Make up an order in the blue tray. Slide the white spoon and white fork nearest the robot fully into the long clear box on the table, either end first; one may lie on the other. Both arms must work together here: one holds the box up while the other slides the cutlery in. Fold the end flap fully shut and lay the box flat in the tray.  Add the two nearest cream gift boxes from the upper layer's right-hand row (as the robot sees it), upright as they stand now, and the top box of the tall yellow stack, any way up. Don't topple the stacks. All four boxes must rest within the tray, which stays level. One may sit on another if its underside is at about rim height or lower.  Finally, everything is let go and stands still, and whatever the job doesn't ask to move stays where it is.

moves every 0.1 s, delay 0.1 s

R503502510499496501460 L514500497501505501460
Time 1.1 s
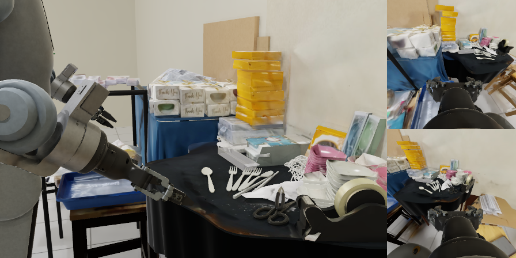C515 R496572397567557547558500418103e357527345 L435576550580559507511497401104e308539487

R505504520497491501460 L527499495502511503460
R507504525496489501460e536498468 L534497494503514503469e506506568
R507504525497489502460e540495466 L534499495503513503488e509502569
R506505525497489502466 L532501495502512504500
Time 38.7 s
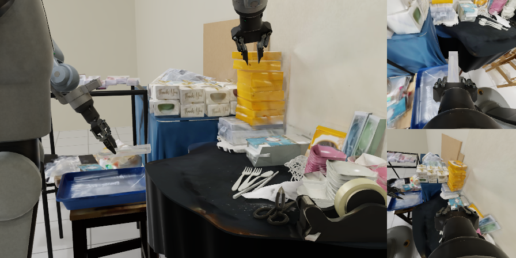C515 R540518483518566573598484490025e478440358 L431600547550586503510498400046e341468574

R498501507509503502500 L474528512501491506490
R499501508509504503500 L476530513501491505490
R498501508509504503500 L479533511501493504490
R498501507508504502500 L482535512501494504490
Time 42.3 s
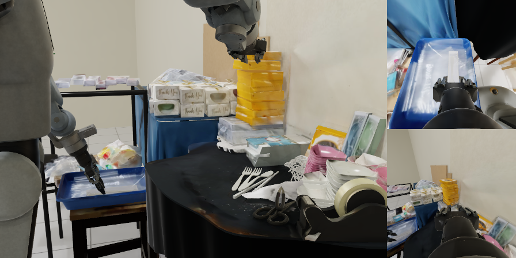C515 R541518492528537589595499470025e481456351 L419641556541590511526500403046e345499576

L500500500
L500500500
L500500500
hold
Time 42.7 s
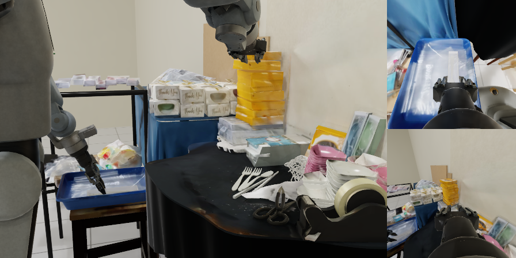C515 R541518492528537589595499470025e481456351 L420641556542590511526500403046e345499576

hold
L500499500500500500540
L500498500500500500540
L499489502500500500540
L498481504500500500526
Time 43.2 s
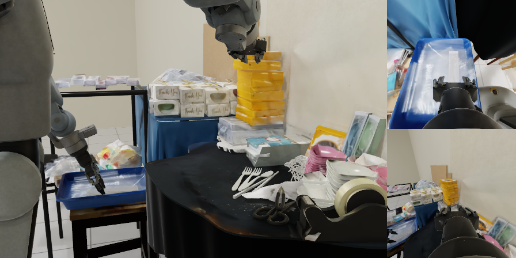C515 R541518492528537589595499470025e481456351 L419640557541591511526500403085e345496576

L503464505501504501514
L509450503501507502506
L517445504502512503500
L518449503503516504500
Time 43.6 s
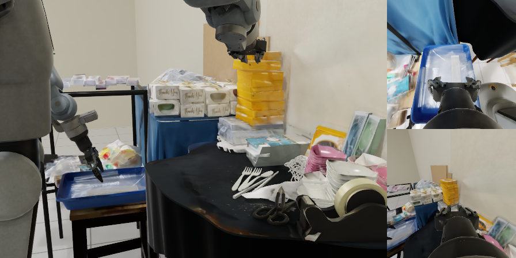C515 R541518492528537589595499470025e481456351 L419626559538592510519503402099e343484577

L520451507504517504500
L519452508504517505500
L519451509504517505500
L518450509504517505500e500469493
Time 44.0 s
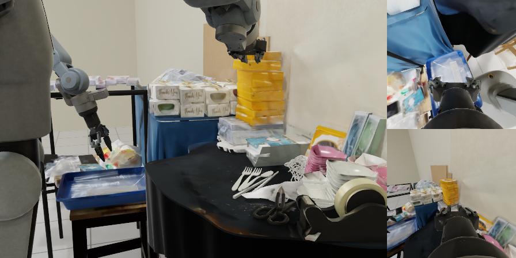C515 R541518492528537589595499470025e481456351 L425605563530595506490509401099e341468574

L518451510504517505500e503469494
L515453509505518506500
L515454509505518506500
L516453509504517505500
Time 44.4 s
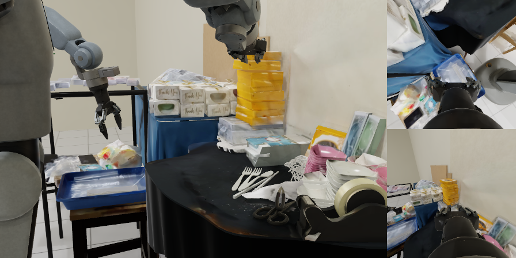C515 R541518492528537589595499470025e481456351 L431585567522597505464513408099e343456571

L514453512504516505500e520457490
L513454513505517506500
L515456512505517506500
L517457512505517506500e534451479
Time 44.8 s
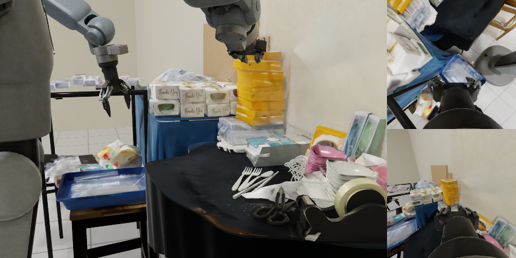C515 R541518492528537589595499470025e481456351 L436566571514599506442513420099e351440566

L520460514505517506500e542448476
L521464515505517507500
L522472515504516506500
L525476515504515505500
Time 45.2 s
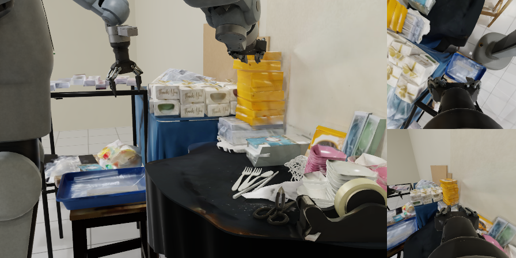C515 R541518492528537589595499470025e481456351 L443553575507599508424511435099e363426559

L526480515504514506500e538484488
L529482515504514505500e539488489
L530486516504514505500
L530488516504513505500
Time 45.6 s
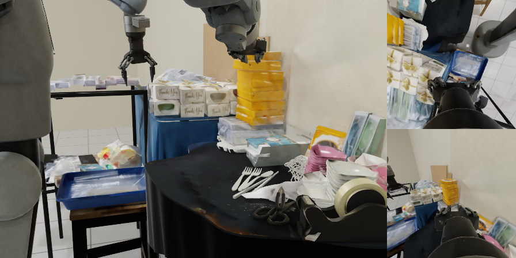C515 R541518492528537589595499470025e481456351 L455544581501599513411507456099e379420555

L530491515503512504500
L526494512503510503500
L520496510502507503500
L512498505501504502500e511505502
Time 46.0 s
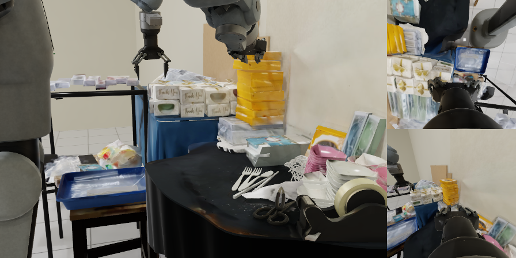C515 R541518492528537589595499470025e481456351 L465541586497599517405503469099e390421553

L510498506501504501500e508505503
L510499504501504501500
L510498504501504502500
L509498502501504502500
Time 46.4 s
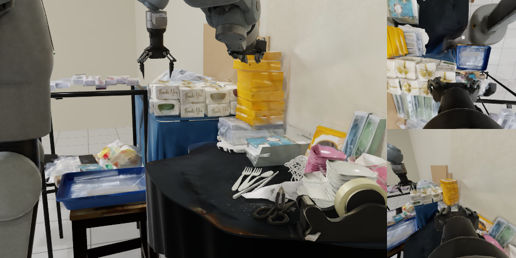C515 R541518492528537589595499470025e481456351 L468541587496598518403501474099e394422553

L508498503501503501500
L506499502500503501500
L506499503500503501500
L506499503
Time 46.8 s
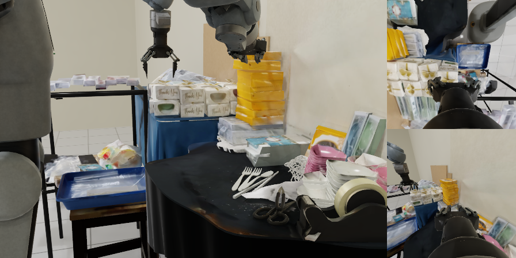C515 R541518492528537589595499470025e481456351 L471540589495598519403500477099e398422553

L506499502501502500500
L503500501
L502500499
hold
